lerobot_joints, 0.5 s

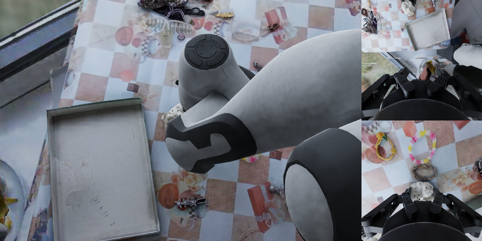R joints 11 25 16 -137 -21 160 107, 427 -65 15, 0 0 -100, -96 29 0, 59. L joints -1 -41 -1 -152 0 113 45, 335 300 328, 3 1 -100, -100 4 -2, 85. Camera 86 -73 952, 34 5 -94, 14 -99 0
{"right_j1.pos": 10.5, "right_j2.pos": 24.9, "right_j3.pos": 16.5, "right_j4.pos": -136.8, "right_j5.pos": -20.8, "right_j6.pos": 159.7, "right_j7.pos": 106.9, "right_grip.pos": 70, "left_j1.pos": -0.8, "left_j2.pos": -41.3, "left_j3.pos": -1.0, "left_j4.pos": -152.5, "left_j5.pos": 0.1, "left_j6.pos": 112.6, "left_j7.pos": 45.3, "left_grip.pos": 100}

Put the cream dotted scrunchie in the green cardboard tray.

{"right_j1.pos": 9.5, "right_j2.pos": 24.5, "right_j3.pos": 17.4, "right_j4.pos": -137.1, "right_j5.pos": -20.4, "right_j6.pos": 159.2, "right_j7.pos": 106.4, "right_grip.pos": 23, "left_j1.pos": -0.8, "left_j2.pos": -41.3, "left_j3.pos": -1.0, "left_j4.pos": -152.5, "left_j5.pos": 0.1, "left_j6.pos": 112.6, "left_j7.pos": 45.3, "left_grip.pos": 100}
